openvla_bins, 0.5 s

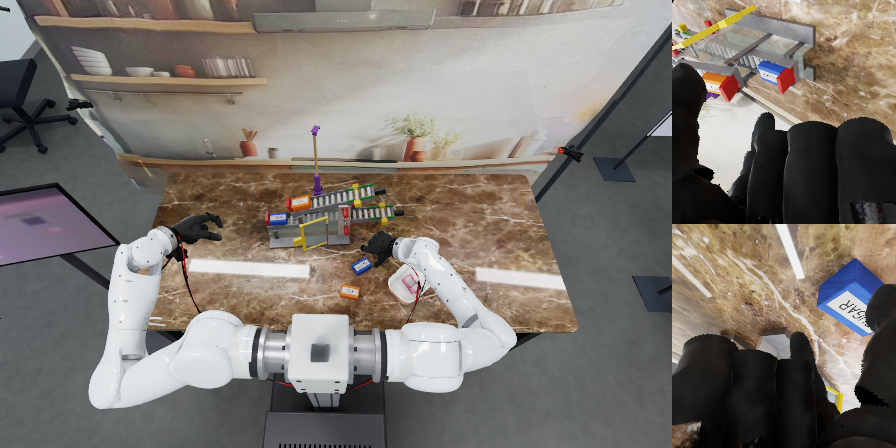R 139 117 1341, -36 66 66, 53 73 -44, 53, tips -9 -106 213, 4 -179 200, -24 -127 100, -12 -128 91, 9 -120 81. L -376 33 1146, 89 25 39, -21 -54 82, 52, tips -39 112 206, -24 173 201, -28 125 101, -16 123 93, 2 118 87. Camera 1264, 0 -53 -85

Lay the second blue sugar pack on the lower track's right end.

123 139 141 128 128 128 150 128 128 128 128 128 128 128 128 128 128 128 128 128 128 128 128 128 128 128 128 128 130 128 128 128 128 128 128 128 128 128 128 128 128 128 128 128
